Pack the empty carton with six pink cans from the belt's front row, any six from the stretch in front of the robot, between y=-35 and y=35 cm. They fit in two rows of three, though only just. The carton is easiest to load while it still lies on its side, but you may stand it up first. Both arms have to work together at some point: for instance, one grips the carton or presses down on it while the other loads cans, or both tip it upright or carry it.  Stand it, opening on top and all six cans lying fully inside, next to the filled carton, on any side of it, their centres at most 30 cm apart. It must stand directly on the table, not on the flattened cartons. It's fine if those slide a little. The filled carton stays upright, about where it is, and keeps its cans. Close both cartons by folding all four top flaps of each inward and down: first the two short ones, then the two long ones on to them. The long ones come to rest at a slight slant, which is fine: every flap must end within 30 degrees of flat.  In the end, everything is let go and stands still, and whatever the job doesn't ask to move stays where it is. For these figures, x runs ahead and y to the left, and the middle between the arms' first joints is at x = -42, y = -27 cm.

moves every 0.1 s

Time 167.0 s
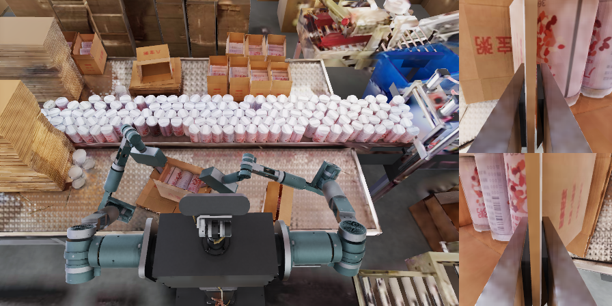C557 R479783381439577519572564475003e605752365 L427782400527596489590471469002e381768349

R513499505 L512500503
R513499505500499500498 L512500503
R513499506 L512499503500499500498
R513499506 L512499503
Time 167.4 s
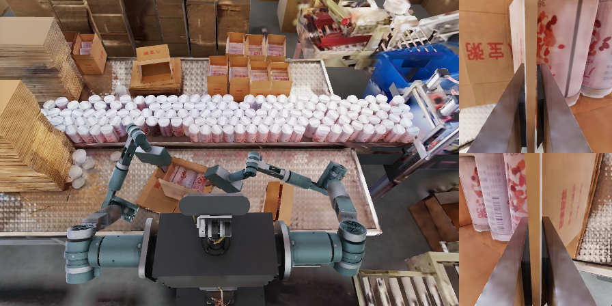C557 R484783383439577519573564475003e611751365 L432782401527596489591471470002e384768351

R514499506501499501498 L513500502500499500498
R514499506e517492501 L513500502
R513499506e516491501 L513500503
R513499506500499499498 L512500503500499500498
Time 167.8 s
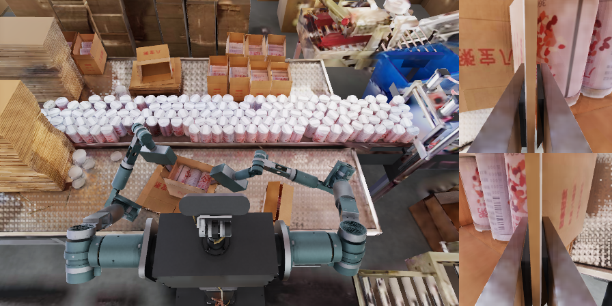C557 R490783385438576518573565476003e618749365 L437782402527596489591471471002e388767352

R513499505 L511500503
R513499506 L512500503500499500498
R513499505500499501498 L513499502e512501501
R513499505 L513500502500499500498e512501501
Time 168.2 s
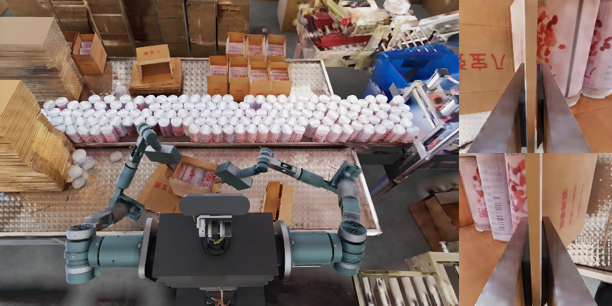C557 R495784387437576517573565477003e623747364 L443782403527596490592471472002e392767353

R514500506 L513500503
R513499506501499500498 L512500503500499500498
R512499505e514490499 L512500503
R513499505e514490499 L512499502
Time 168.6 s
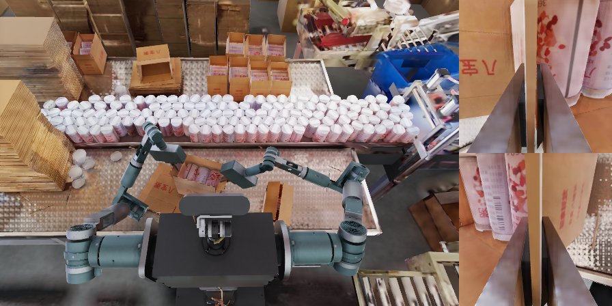C557 R501784389437576516573565478003e629745363 L448783404527596490592471473002e395766354

R513499505 L512499502500499500498
R513499506500499500498 L513500503
R513499506 L513500503500498500498
R514499506 L512500503
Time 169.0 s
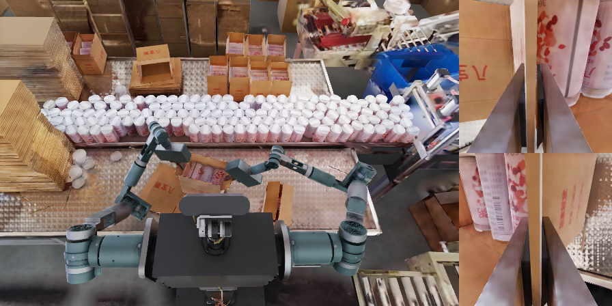C557 R506784391437576515574565479003e634743361 L453783406527596490592471475002e398765355

R513499506500499500498 L512500503e499495505
R513499506 L513500502e498495505
R514499506501499500498 L512500503500499500498
R512499505e513491497 L511500503
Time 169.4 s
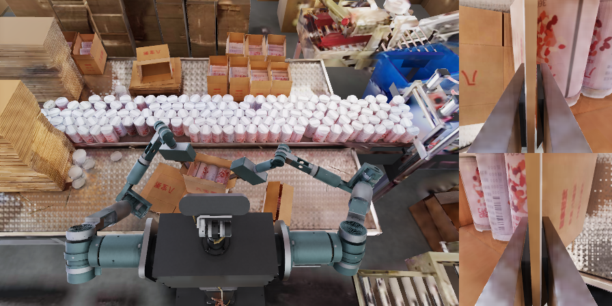C557 R512784393437576514574565480003e639742359 L459783407527596490593471476002e399764357

R512499505e513490497 L512499502501499500498
R513499506500499500498 L512499502
R514499506 L513500503500499500498e498493507
R513499506 L513500503e496492508
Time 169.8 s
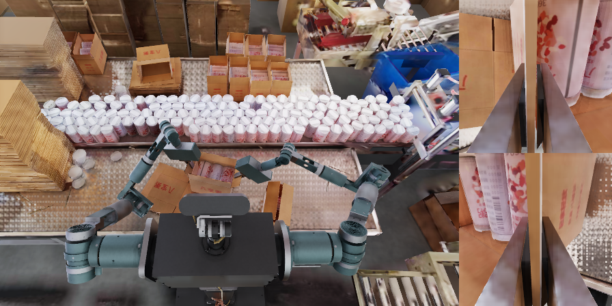C557 R517784395437577513574564482003e644739357 L464783408527596491593471478002e401762359

R513499506500499501498 L511500503500499500498
R513499506 L512500503
R514500506 L513499503
R513500505 L512499503500499500498e500492507
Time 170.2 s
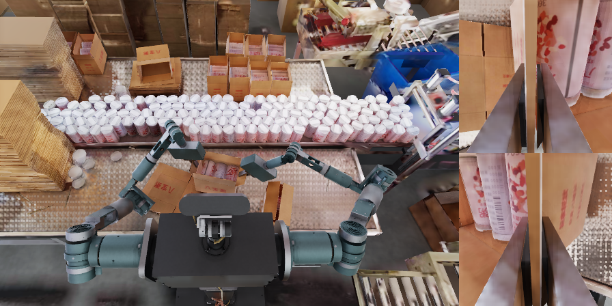C557 R523785397436576512574565483003e648738355 L469784409528596491593471479002e403760360

R512499505501499500498 L511500503e497491507
R513499505e509491497 L511500503
R513499506e509491496 L512499503
R514499506 L513499502500499500498
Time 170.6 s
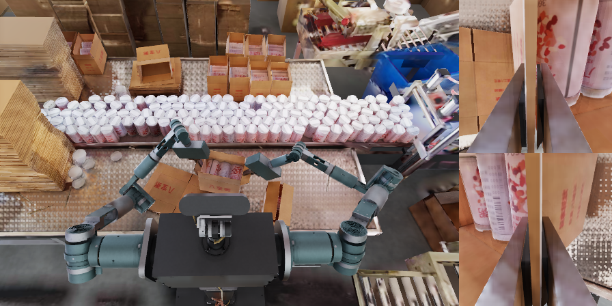C557 R528785398436576512574565483003e652735352 L475784411528596492593471480002e404757363

R513499506500499500498 L513500503e500491507
R514499506 L513500503500499500498e498489508
R513499506 L511500503501499501498
R512499505500499500498 L511500502
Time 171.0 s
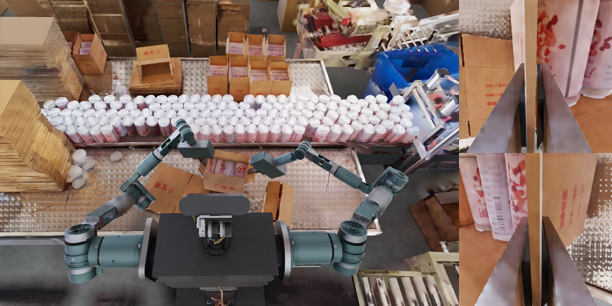C557 R534785401436576511575565485003e655734350 L480784412528596492594471481002e405754365

R512499505 L512499502500499500498
R513499506 L513499503e501489507
R514500506501499500498 L513500503e499487509
R513499506 L511500504500499500498
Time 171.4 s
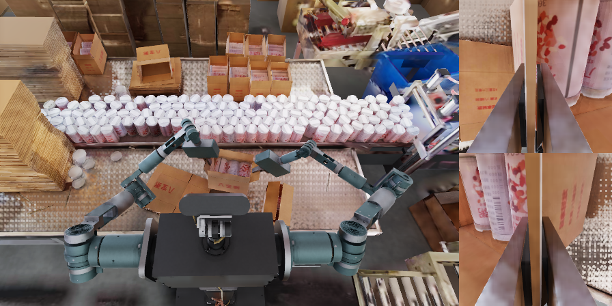C557 R539785402436576510575565486003e657733348 L485784413528596493594471483002e406750367

R513499506 L512500503
R514499506 L513500503
R514500506500499500498 L513500503500499501498e502487507
R512500506 L512499502e499486508
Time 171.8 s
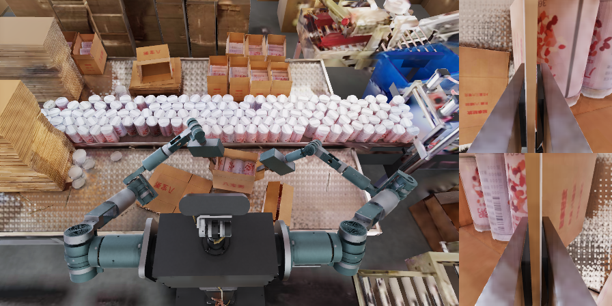C557 R545786404436576509575565486003e659732346 L491785414528596493594472484002e409747369

R512500505 L510500503501499500498
R512500505500499501498 L512501503
R513502506 L513503502500499500498
R513503506 L512503502e505491504
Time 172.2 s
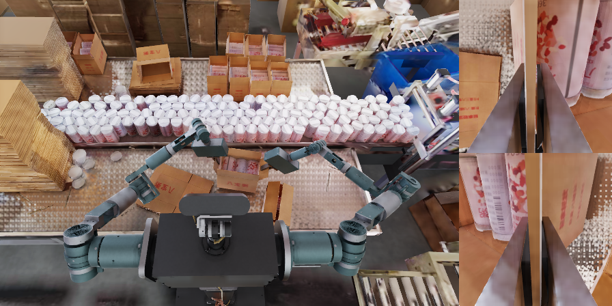C557 R550787406435576508575565488003e661732344 L496786415528596494595471485002e412745370

R511506504 L510506502e502492504
R508508504500500500498 L507509503500499501498
R505510503 L505511501
R504511502 L504511501
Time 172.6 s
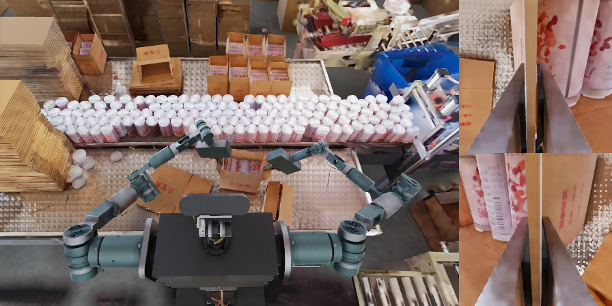C557 R553791407435576508575565488003e662733342 L499790416528596494595472486002e413743370

R503510502 L502510500
R501508501 L501509500
R500508501 L500509500
R500508501 L500509500
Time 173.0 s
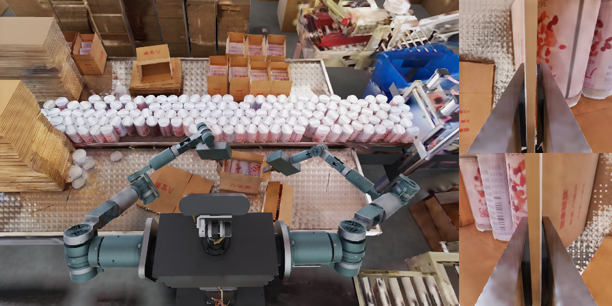C557 R553794408435576508575565488003e661734342 L499794416527596494595472486002e414745370

R500504501 L500506500
hold
R500501501500500500523 L500500500500500499523
R500500501500500500523 L500500500500500499523
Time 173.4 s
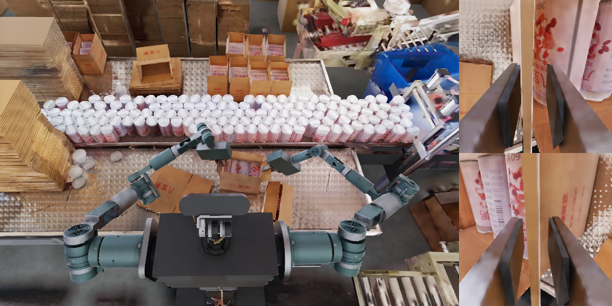C557 R553794408435575509574566488021e661735342 L500794417528596494595471487020e414745369

R500500500500500500509 L500500500501501500509
hold
hold
hold
R510489498 L496486501
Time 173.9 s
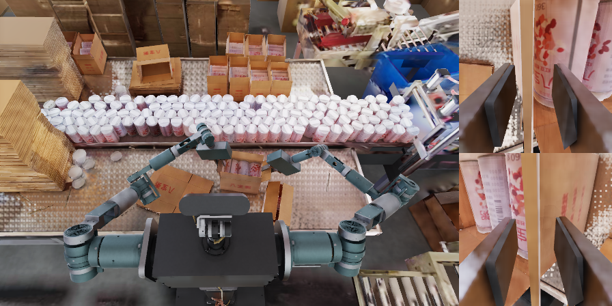C557 R554794408435575508574566488025e662734341 L499793416528596495595472486025e413745370

R520477497 L491471501
R524473498 L490465503
R523474498 L491467503
R513485499 L495481502
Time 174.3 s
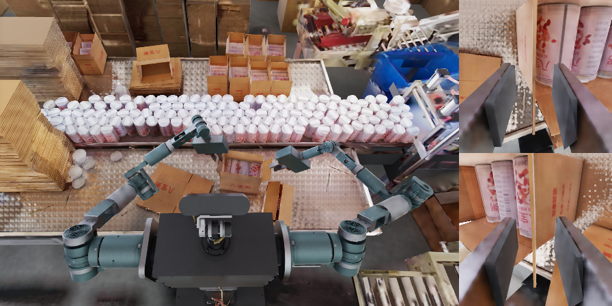C557 R563784407435575509574566488025e667728337 L495780417528596495595471486025e411741372

R504496501 L499494502e496493504
Le497495503
hold
hold
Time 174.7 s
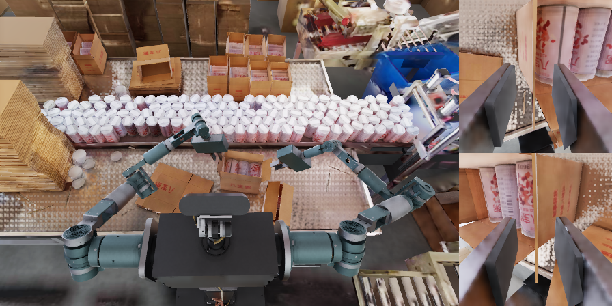C557 R563783408435575509574566488025e667727337 L495780417528596495595472486025e410740373

hold
R502499495500499494475 L496499497499500494475
R503498491499499488475 L493498495498500487475
R502496491499500487495 L490500494497500485495
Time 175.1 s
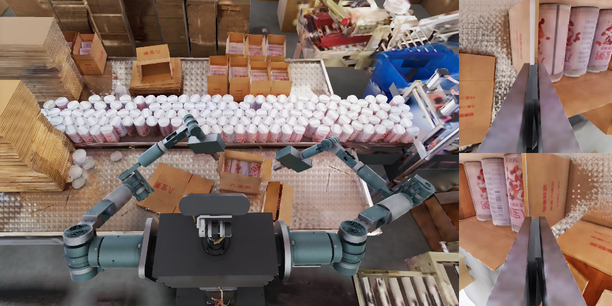C557 R565783405444583508582556488000e666725339 L493779416540592493591460487000e404745370

R502497490499500486500 L489501494497500484500
R500502492499500489500 L491506495498499488500
R499507496500499493500 L493511496498499492500
R499511498500500497500 L497513498499500496500e490509493
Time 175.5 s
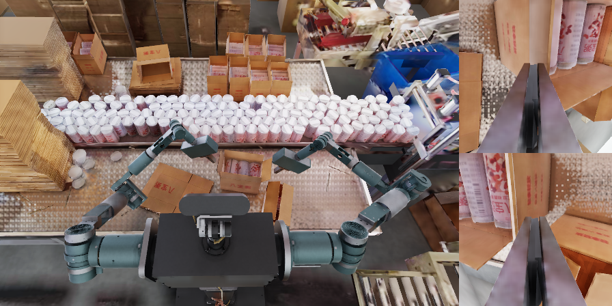C557 R565785402456590507589544488000e664724344 L491781414554584491583445488000e396754365

R498512499 L500514500
R495511500 L503512499
R492509501 L506510498
R489505501 L508507498
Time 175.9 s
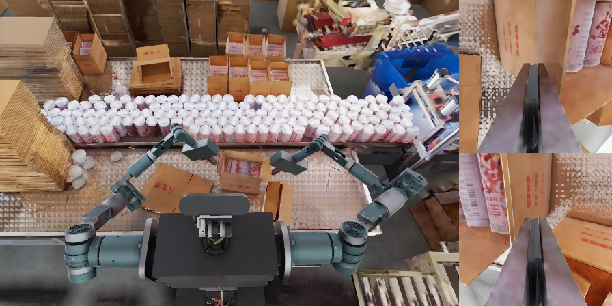C557 R562789402457590507589544488000e662726345 L492786414555583491583445489000e395755364

R487502502 L509504498
R485500502 L510503498
R485500502 L510503498
R486500503 L510503498
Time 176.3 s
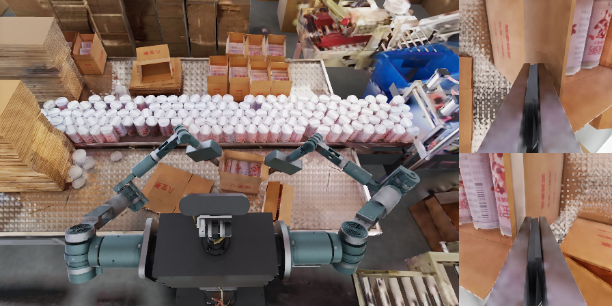C557 R556789403457590507589544488000e658727349 L496787413555583491583445488000e398756364

R486501502 L510503499
R485500502 L510503498
R489500502 L507502498
R489500502 L507502499e500495504
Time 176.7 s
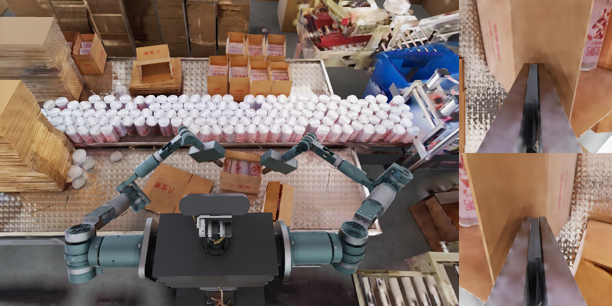C557 R551790404457590507589544488000e655729352 L500789412555583491582445488000e400755364

R487500502 L509503499e501494504
R485500502 L509503499
R487501502 L509502498
R487502502 L509503498
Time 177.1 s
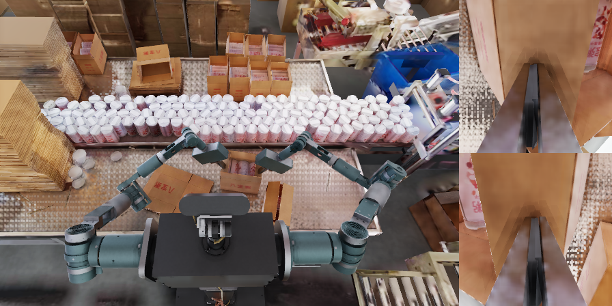C557 R546790404456590507589544488000e651730356 L503790412555583491583445489000e402755365

R487503502 L510505498
R488506501 L510507498
R489508501 L511508498
R489509502 L511509498
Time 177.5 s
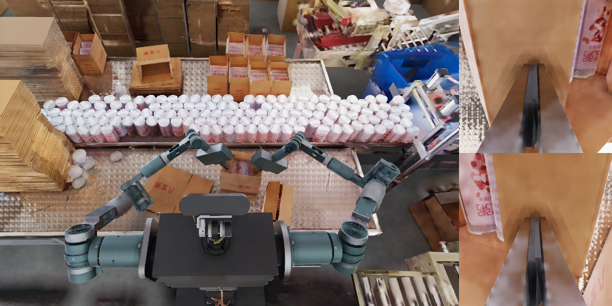C557 R541792405457590507589544488000e647732358 L508793411555583491583445489000e405755364

R489509502 L511510498
R489509501 L510510498
R491508501 L509507498
R496504500 L504503498
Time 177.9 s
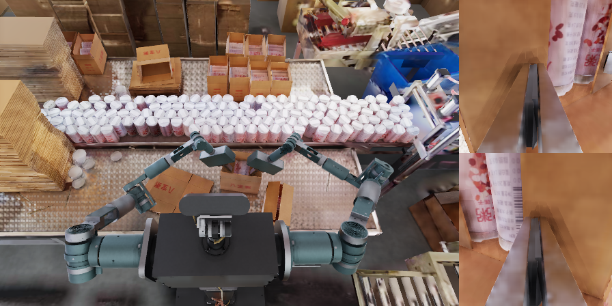C557 R537796406457590507589544488000e644734360 L511796411555583491583445489000e408755364

L501501499
R502485512 L499486493
R505470524 L497470486
R506461532 L496463483
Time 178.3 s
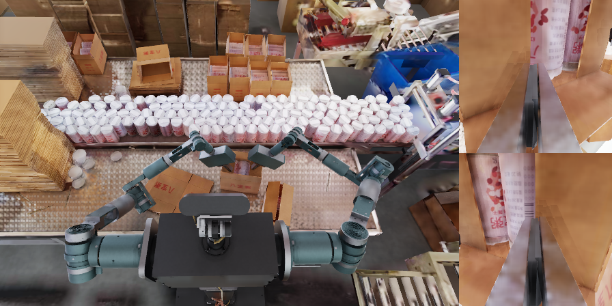C557 R539788412457590506589543487000e642731362 L511788407555583491583445489000e407755364

R506461533 L495462483
R504472526 L497473486
R502484518 L498486489
R502492515 L498493488
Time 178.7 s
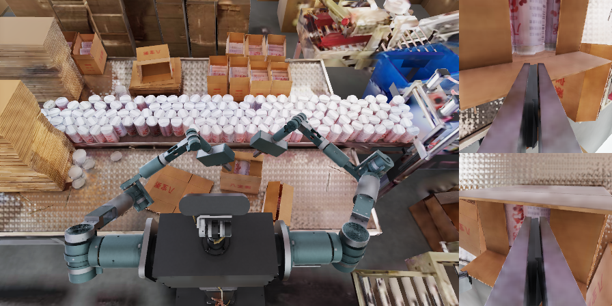C557 R541778422457590507589544487000e639726366 L510778401555583491582445489000e405754365

R502497514 L498498487
R502499514 L498500486
R502499513 L498499487
R501500512 L498501488
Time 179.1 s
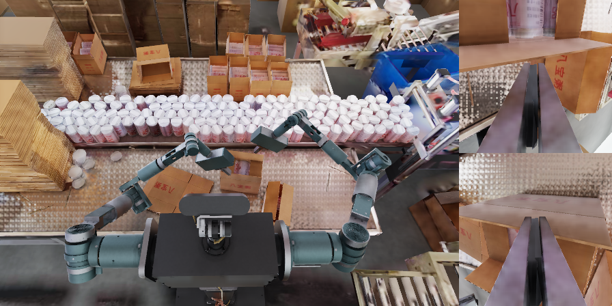C557 R541778428457590507589543487000e637726367 L509777395555583491582444488000e403756364

R501502512 L498503487
R501507509 L498507490
R501511505 L499511495
R500512501 L499513499
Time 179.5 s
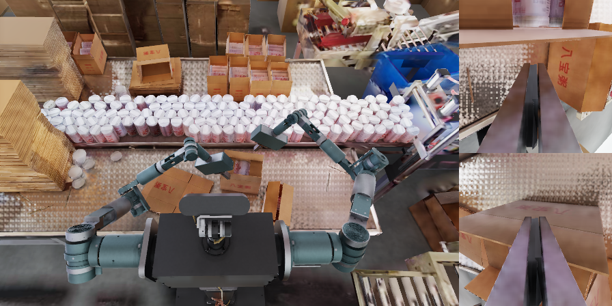C557 R542780431457590507589544487000e635727368 L508781392555583491582445488000e402759362

R500513499 L500514501e504511491
R500512495 L501512504e506509492
R499510492 L502510506
R498508490 L502508510
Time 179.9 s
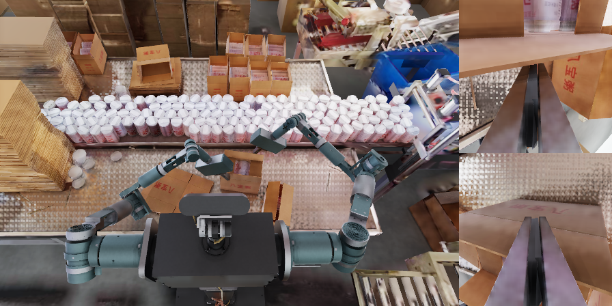C557 R541785429456590507589544488000e636729367 L508786394554583491583445489000e403761359

R498506489 L502505512
R499505488 L502504513
R499505488 L502504513
R498505488 L502504514
